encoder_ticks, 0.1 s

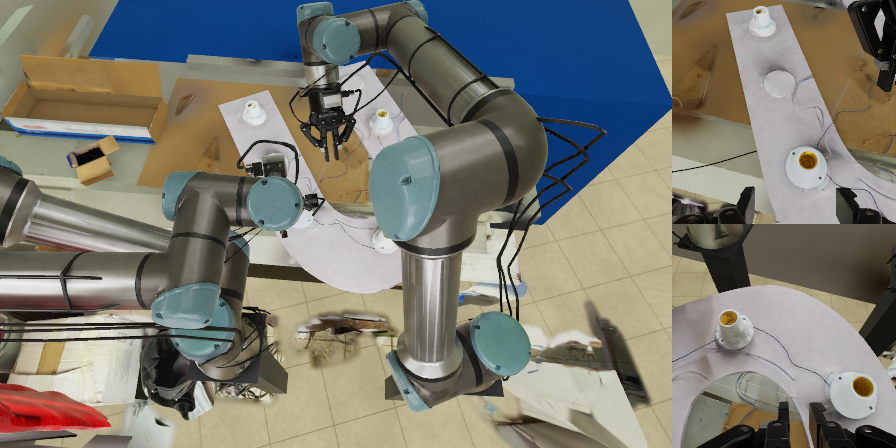R joints 112 -63 74 -71 -87 6, 433 59 192, -48 -14 -86, -28 96 0, 19. L joints 1 -142 138 -80 -61 -282, 267 154 221, 48 9 -87, 21 -98 1, 65. Camera -144 39 942, 46 0 -89, 5 -100 2
3328,1330,2893,1236,1058,2112,19,2062,432,3616,1137,1356,-1164,65

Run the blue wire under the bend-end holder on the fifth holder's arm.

3316,1341,2919,1195,1096,2179,18,2097,462,3650,1057,1360,-1124,66
